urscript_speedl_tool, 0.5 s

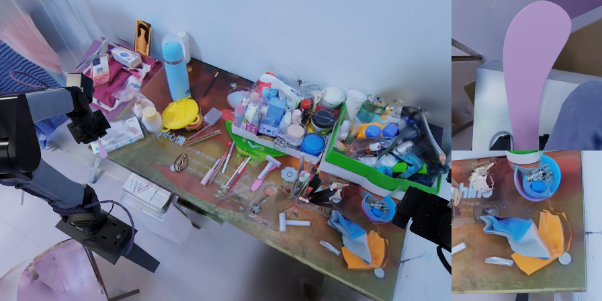R 357 487 140, 22 88 42, 87 2 -49, 90. L -413 749 483, -17 97 18, 81 3 59, 14. Camera 800, 0 87 50, 100 0 0

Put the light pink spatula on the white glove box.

speedl(in_tool([0.000, 0.000, 0.000, 0.00, 0.00, 0.00]), a=5) # right
rq_move(0) # right
speedl(in_tool([0.000, 0.000, 0.000, -0.01, 0.00, 0.00]), a=5) # left
rq_move(232) # left
